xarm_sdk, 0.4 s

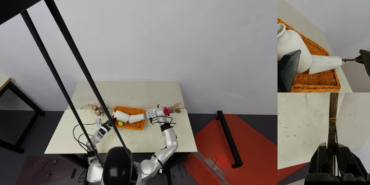R 391 -246 191, 46 -16 -87, 88 21 43, 12. L 346 95 186, 84 -55 -1, -34 -52 78, 81. Camera -95 -66 1014, 64 -3 -76, -2 -100 2
right.set_servo_cartesian([391.0, -246.4, 190.6, 154.1, 13.6, 96.8])
right.set_gripper_position(126)
left.set_servo_cartesian([345.6, 94.6, 186.0, 90.5, -38.4, 56.3])
left.set_gripper_position(837)

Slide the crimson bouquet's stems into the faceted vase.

right.set_servo_cartesian([391.2, -233.5, 184.0, 154.4, 15.7, 98.4])
right.set_gripper_position(0)
left.set_servo_cartesian([335.7, 122.6, 179.7, 99.1, -45.3, 60.5])
left.set_gripper_position(845)
